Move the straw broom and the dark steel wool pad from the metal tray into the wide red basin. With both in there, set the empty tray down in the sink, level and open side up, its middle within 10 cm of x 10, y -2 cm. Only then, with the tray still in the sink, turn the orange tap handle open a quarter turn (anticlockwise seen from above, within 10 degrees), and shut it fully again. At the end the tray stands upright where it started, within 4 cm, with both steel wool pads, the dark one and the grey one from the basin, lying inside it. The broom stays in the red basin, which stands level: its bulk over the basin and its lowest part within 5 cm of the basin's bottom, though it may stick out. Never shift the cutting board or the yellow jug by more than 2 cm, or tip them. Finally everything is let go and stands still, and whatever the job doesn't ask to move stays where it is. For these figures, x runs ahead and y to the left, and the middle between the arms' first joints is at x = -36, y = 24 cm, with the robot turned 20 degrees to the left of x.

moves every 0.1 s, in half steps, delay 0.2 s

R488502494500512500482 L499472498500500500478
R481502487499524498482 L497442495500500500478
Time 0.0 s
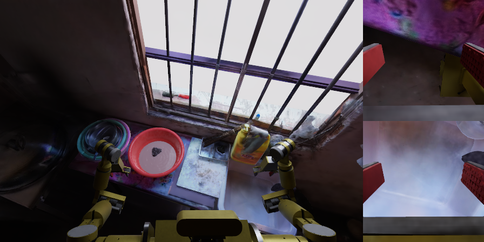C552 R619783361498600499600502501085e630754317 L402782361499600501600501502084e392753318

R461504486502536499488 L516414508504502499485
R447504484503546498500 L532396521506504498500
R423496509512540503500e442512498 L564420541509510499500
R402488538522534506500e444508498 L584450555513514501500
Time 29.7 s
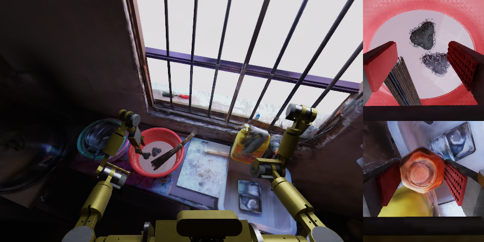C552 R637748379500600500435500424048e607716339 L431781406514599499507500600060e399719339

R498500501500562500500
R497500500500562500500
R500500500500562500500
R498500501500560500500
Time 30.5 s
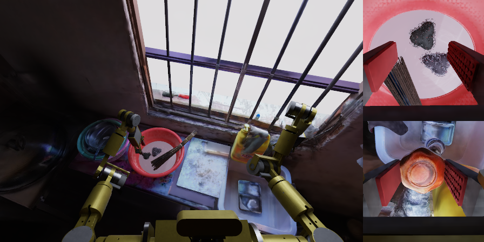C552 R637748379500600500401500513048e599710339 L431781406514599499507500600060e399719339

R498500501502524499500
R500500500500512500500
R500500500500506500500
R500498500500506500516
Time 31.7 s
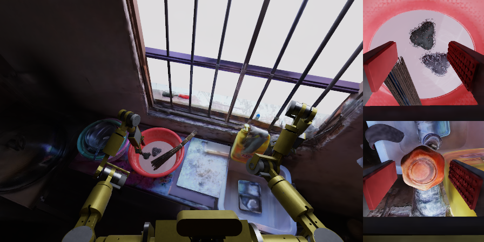C552 R637747379501600500408501538062e598709339 L431781406514599499507500600060e399719339

hold
hold
hold
R500472500
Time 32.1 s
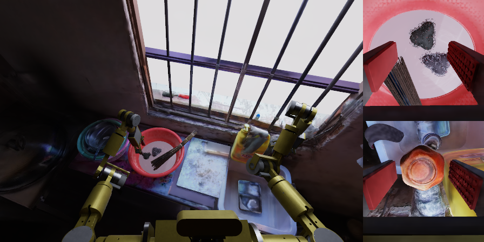C552 R637747379501600501407500538062e598708340 L431781406514599499507500600060e399719339

R500442500500496500500
R502436464501494502500
R505444428501494502500
R496498412500486500479
R485548403499478498479
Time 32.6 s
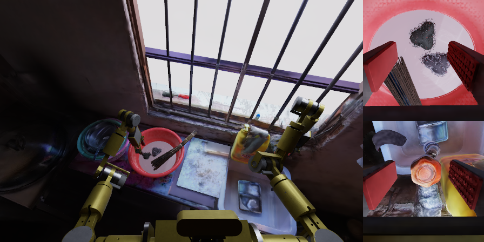C552 R637736373500600500406500535062e599706340 L431781406514599499507500600060e399719339

R465586431496468498486
R452608463494458499500
R447614474494454499500
R444616481496454501500e434588439
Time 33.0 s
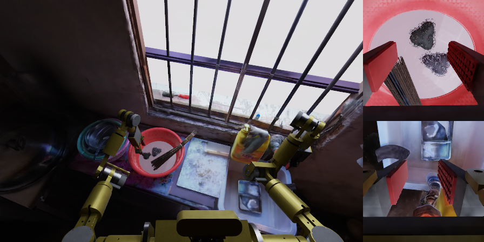C552 R633748356501600498401501515038e596721336 L431781406514599499507500600060e399719339

R443616482493452500500e457594433
R443616482493452500500
R451616483492450496500
R453612487491448491500
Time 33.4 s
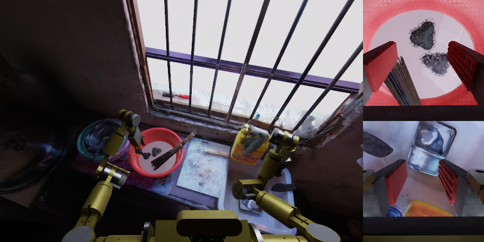C552 R620773353502600496403501477038e586742323 L431781406514599499507500600060e399719339

R460602489490446490496
R467594492490446485500
R474584499490448483500
R481576501489448481500e545544460
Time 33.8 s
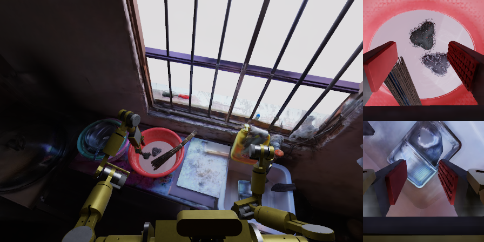C552 R612793352510599493417504445038e587758308 L431781406514599499507500600060e399719339

R484570502489450478500e559538470
R491568504490448475500
R491564504489452478500
R488562504490454480500
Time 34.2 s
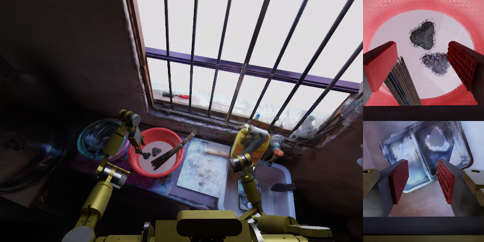C552 R606812353530595494450510414035e594768298 L431781406514599499507500600060e399719339

R492546503494464485500e542510497
R496532501495476489500e545504507
R502514503498488494500
hold
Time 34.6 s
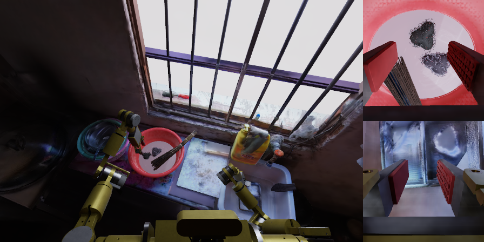C552 R604824354543590499480508402035e600772295 L431781406514599499507500600060e399719339

hold
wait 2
R504528499 L504528499501504509506
R507556500501500504500 L508558497501506519506
R514574495500500507500 L511578495500504517505
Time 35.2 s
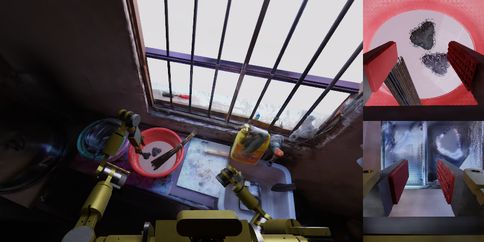C552 R604826355544590500483509402035e603772295 L431781406512599499508500600060e400720339

R517582496500500507500e542512480 L509586496500504514500
R515570494e540508486 L504574495500502507500
R515554497500500503500 L502560496
R508528497 L499532498
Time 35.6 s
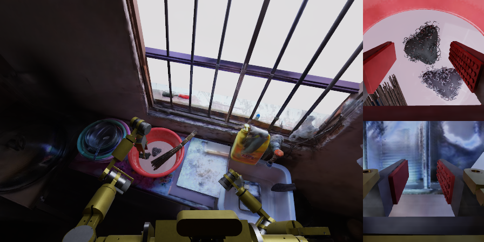C552 R605840355540592502483509402035e608774291 L433795406501600500511500599063e404725338

R503506498 L499508498
R500502500500500500466 L500502500500500503460
R502502499500500500466 L500502500500500503460
R502502499500500500479 L502500499500502500460
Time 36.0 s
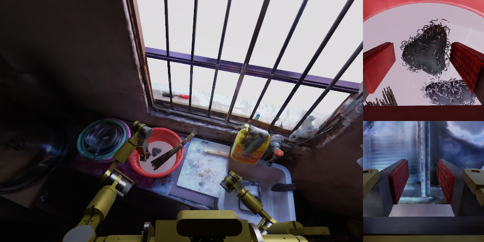C552 R606847355538592502483509402028e611775289 L433804405500600499511501599058e405729337

R500502500500500500492 L500500500500500500460
R500500500500500500492 L500502500500500500460
R502500499500500500492 L500500500500500500460
hold
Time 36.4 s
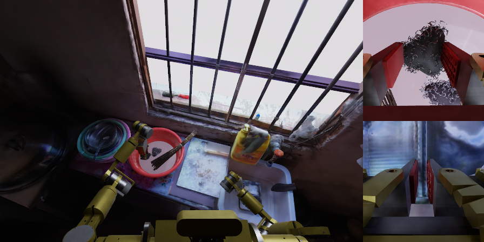C552 R607847355538592502484509402009e611775289 L433804405500600500511500599042e405728337

hold
R500472500 L500474500
R500444500 L500448500
R494414499 L503434500502502499490
R490388500 L504430499502504499490
R485380503501496502492 L507430495499506498490
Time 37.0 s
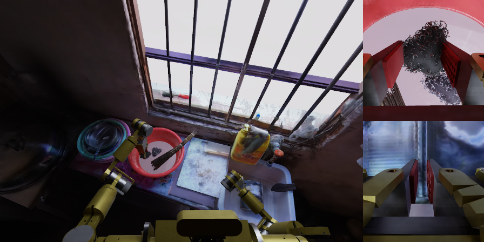C552 R608839353539592500483508402009e611774291 L433797405499600499512501599042e405726338

R482378503 L510430493499508498490
R478378504503494500492 L510430493500508497490
R474380504503492500492e477464561 L511430492500510497490
R446392504501480502492e468460558 L513432491500510497490e517474507
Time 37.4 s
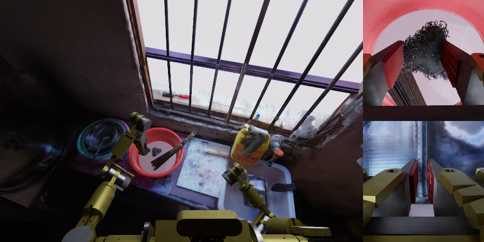C552 R605812353539592501485508401009e606770299 L434782404500600499516501599042e405719340

R424404508501466502492 L515432490500510497490e519474506
R403432508501454502492 L523438484499512498490
R388458509501446502492 L524442478499512498490
R395468504500446500492 L532450469499514496490
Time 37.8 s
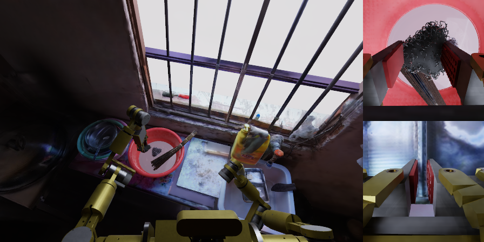C552 R592790353538592509504508400010e598762310 L437767401502600498524501597042e408714342

R405470504502446499492 L539458465499516496490
R415474505502444499492 L542472460499514496490
R424476503500444500492 L544482459499514496490
R434478503500446500492 L545490456498516497490
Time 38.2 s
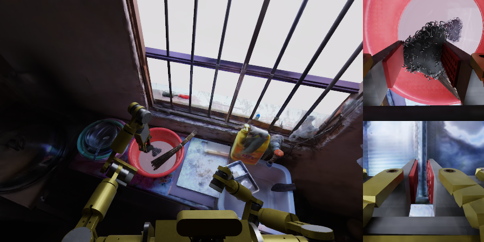C552 R570783354531592524545508411010e589758313 L444757394504600497535501594042e411711342

R441478503500446500492 L546496455499514498490
R445480502500446500492 L548498453500514497490
R447480501501446502492 L548498453499514496490
R447480501501446502492 L546498455498514497490
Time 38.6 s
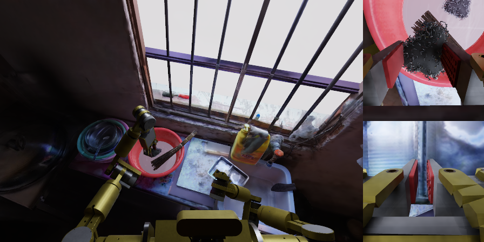C552 R555779355518592534578508438010e587754316 L454754384506600496545501589042e416714341

R447482501500446500492 L546498455498514497490
R441482500500446500492 L546498455499514496490e504504499
R441482503500446500492 L548498453499514496490e498498501
R435486502500446500492 L542498455499514498490
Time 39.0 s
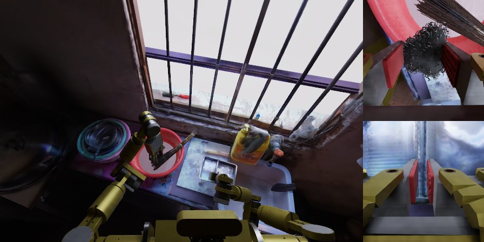C552 R543775355502592539597507476010e586753317 L465753373509599494555501584042e421718340

R432486505501448502492 L543498454499514498490
R427488505500446500492e515468531 L541498458499512498490
R425488505500446500492e512464533 L536498464499512498490e493488505
R423488509500448500492 L519498482499506498490e475480510
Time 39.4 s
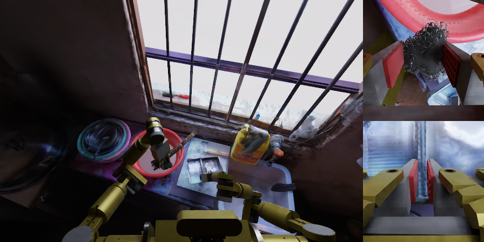C552 R526771355484592536598509520010e587749321 L474753364510599492563500578042e423719340

R420492508500448500492
R421492507500450500492
R423492506500452500492
R442492505501464502492 Le482488506
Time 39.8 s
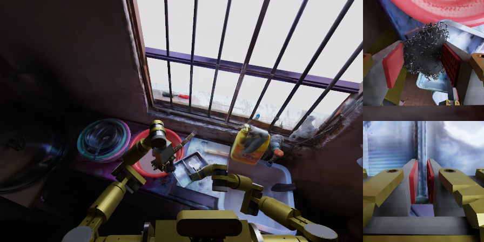C552 R509770356472592527581508558010e588741327 L478753360510599490566501575042e422717340

R464494504501476502492e501468519 Le480486507
R482498503502488499492e506476515
R500498503
R500500500
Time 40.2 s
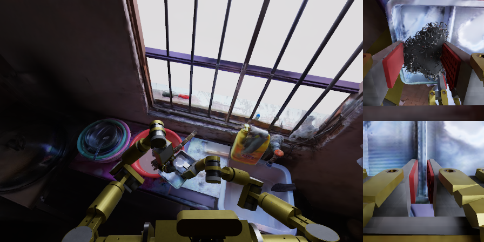C552 R497768356465592519564509576010e586735330 L478753359510599490566501575042e420716341

hold
hold
hold
hold
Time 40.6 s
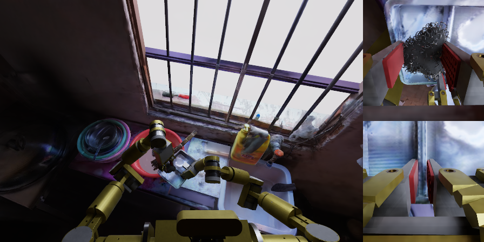C552 R497768357466592519564508576010e586734331 L478753360510599491566501575041e420716341

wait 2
L500518497
L500536497
L499546496
L499548496
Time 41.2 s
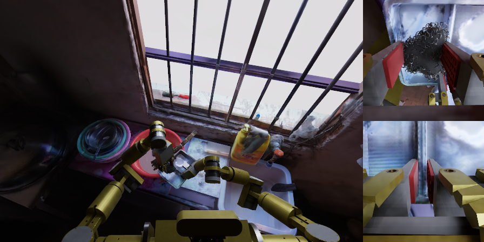C552 R497768357466592519564508576010e586734331 L478754359510599490566500575041e420716341

L499542496
L499538496
L500522497e484506499
L500506497e487496502
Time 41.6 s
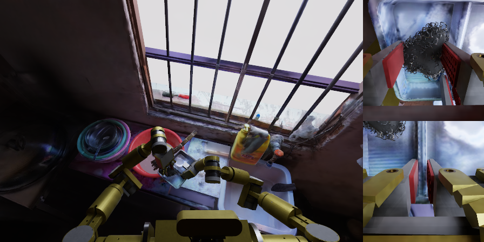C552 R497768357466592519564508576010e586734331 L478765359510599490566501575041e417723339

L498498501500500500514
L498496501500500500509
L497472502500500500508
L496450505
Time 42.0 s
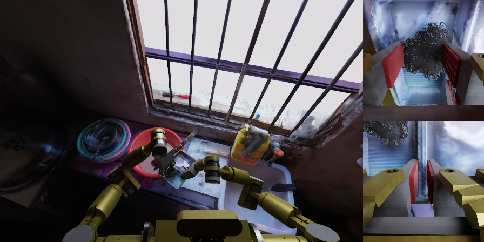C552 R497768357466592519564508576010e586734331 L478767358510599490566501575044e416723339

L481442536506512501533
L465438562508524501533
L455466584512534503524
L449496601515542504507
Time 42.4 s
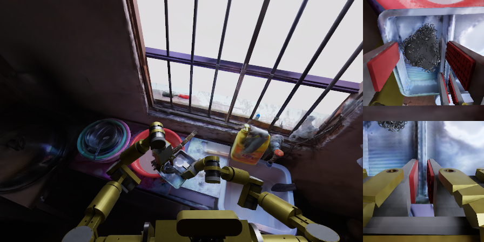C552 R497768357466592519564508576010e586734331 L475756364509599492571499570065e416715341

L445504601513544505500
L445502601513544505500e492472503
L447508602513542505500e498482501
L451514599513542505500
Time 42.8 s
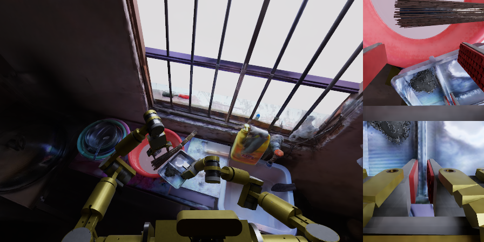C552 R497768357466592519564508576010e586734331 L464755385505600500591496541079e411705343

L453542585512538503500
L459568574510532503500
L471586545505520504500e500552493
L483594524504510502500e502568489
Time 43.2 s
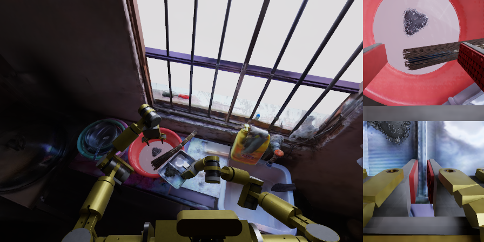C552 R497768357466592519564508576010e586734331 L455759404504600509599495512079e409702344

L495578511500508500500
L493554505501506502500
L497526502
L499508498
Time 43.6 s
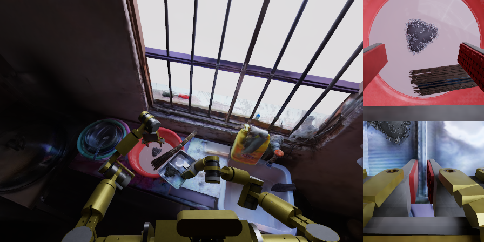C552 R497768357466592519564508576010e586734331 L451778411503599511600497500079e408713342

hold
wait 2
L498506501498512501500
L500512503500524503500
L498516504502532503500
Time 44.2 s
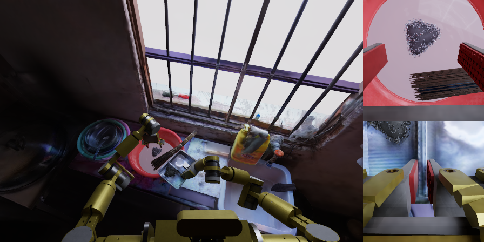C552 R497768357466592519564508576010e586734331 L450781411503599512600497497079e407715342

L498522504501538504500
L495524503501540504500e506512498
L496522505501540504500e505514497
L500524503501538504500
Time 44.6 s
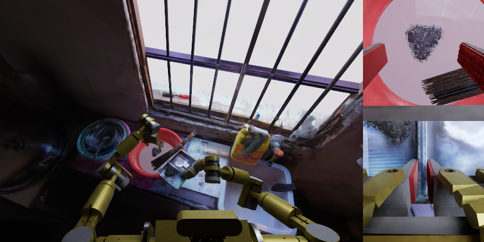C552 R497768357466592519564508576010e586734331 L449784413503599512595501470079e407715342

L498522504502538506500
L496522505502540506500
L495522503501540504500
L496538505501534504500
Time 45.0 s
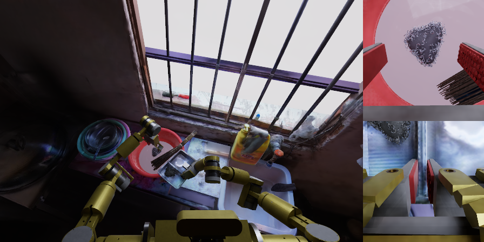C552 R497768357466592519564508576010e586734331 L449789414503599513581505441079e407717341

L499554508501528504500
L499556506498514501500e517526493
L501550504e517526493
L504528499
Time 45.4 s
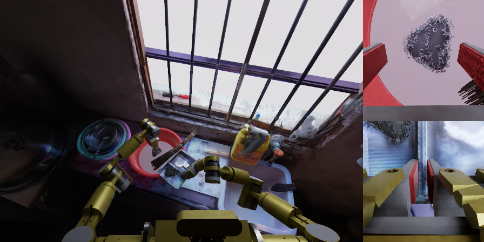C552 R497768357466592519564508576010e586734331 L448798416503599512564508424079e407718341

L500506497
L500502500500500500460
L500504500500500500460
L500502500500500500460
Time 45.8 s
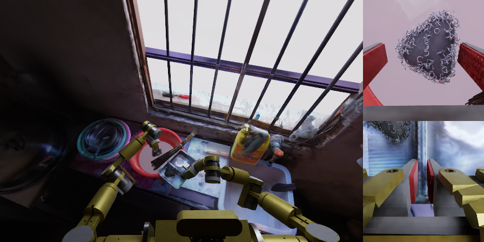C552 R497768357466592519564508576010e586734331 L449803416503599511564507424079e410721340

L500500500500500500460
L502500499500500500460
L502500499500500500460
L499472496500500500460
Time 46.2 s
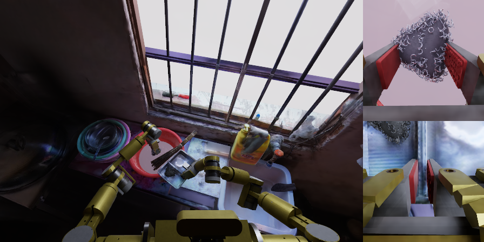C552 R497768357466592519564508576010e586734331 L448803416503599512564507424048e410721340

L498442494
L507408490499486498490
L517382486497472500490
L527374486496464498490
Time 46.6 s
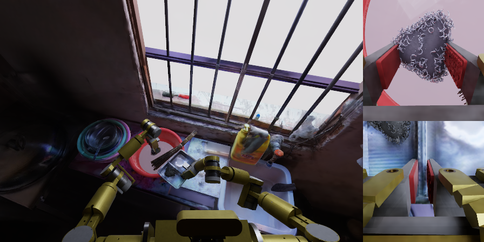C552 R497768357466592519564508576010e586734331 L448795414502599511566507425048e409718341

L534372483495456496490
L540386476493450497490e561432506
L546398472493446497490e566432499
L556430465492446496490
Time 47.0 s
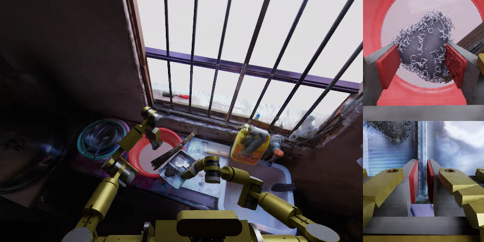C552 R497768357466592519564508576010e586734331 L452772411501600508584503445048e414706343

L555454460490446497490
L556478455490446497490
L561492454493448497490
L561500451492448499490
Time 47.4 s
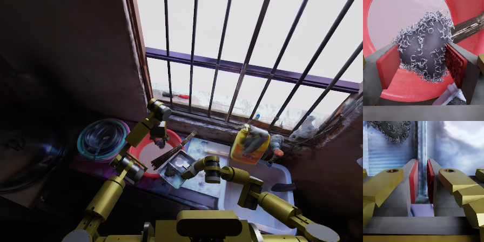C552 R497768357466592519564508576010e586734331 L463756403501600501599499487048e426696343

L560502450490446497490
L561502451490446497490
L561502451490448497490e517514496
L560500450492448496490e509516496
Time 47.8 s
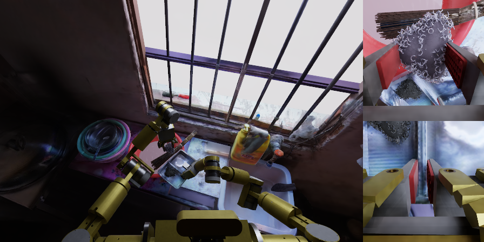C552 R497768357466592519564508576010e586734331 L476754392504600496595498531048e434698341

L555502453492448499490
L546530462493462497490
L535554470496476498490
L519558482497488500490e486538500
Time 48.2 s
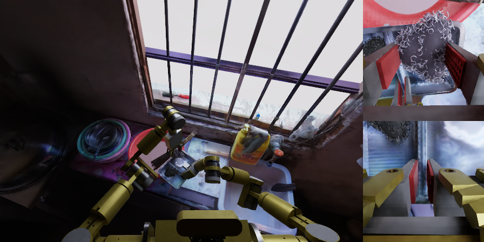C552 R497768357466592519564508576010e586734331 L491756381509599492571499570048e438703339

L509550491e478524504
L498526497
L497506500
L500498500500500500514
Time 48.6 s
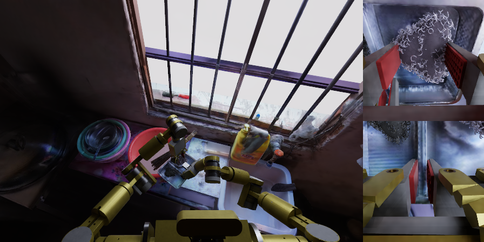C552 R497768357466592519564508576010e586734331 L495766378510599491566500575048e436711339

L500496500500500500511
L497476502500500500510
L495456503500500500505e488454511
L495434506e489434513
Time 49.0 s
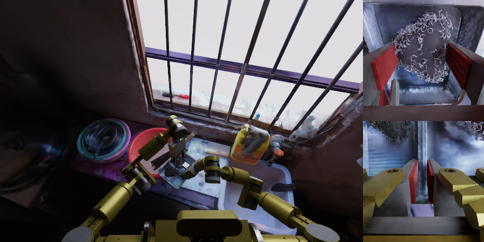C552 R497768357466592519564508576010e586734331 L494767377510599491566500575053e436711339

L488420511
L494434509
L495452506
L497476502
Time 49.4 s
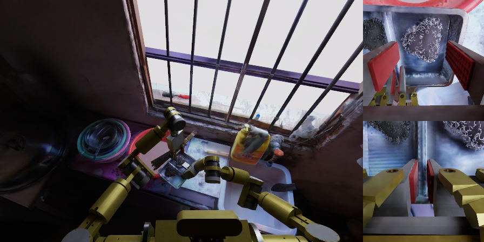C552 R497768357466592519564508576009e586734331 L492752379510599491565500576056e435699341

L501494502
hold
hold
hold
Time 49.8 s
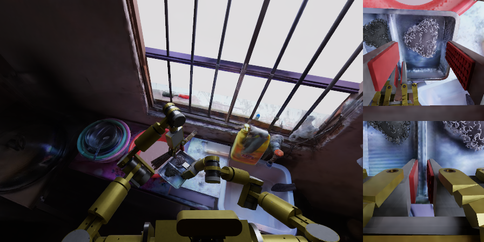C552 R497768357466592519564508576009e586734331 L492748380510599491565500576056e435694341

R519500506500512500492
R538498515500522500492
R558496522500534500492
R574496528500546500492
R578496530500548500492
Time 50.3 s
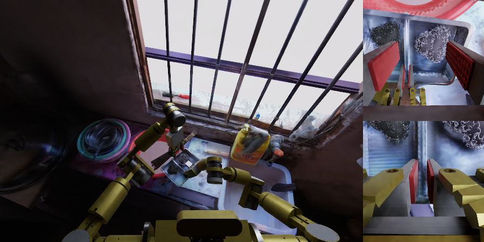C552 R501768359468592523570507571010e587734331 L492748380510599491565500576056e435694341

R581494531500548500492e527508503
R582502539500550500492e530508503
R583510551500550500492
R575526564500546500492
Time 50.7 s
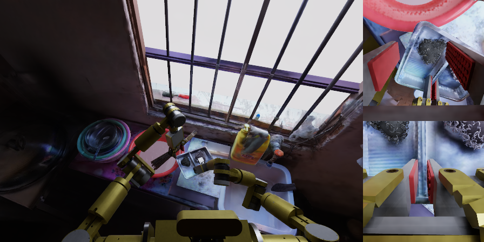C552 R520767366480592533593508535010e593738330 L492748380510599491565500576056e435694341

R570538578500544500492
R561550585500538500492
R548558588500532500492
R543562587499530498492
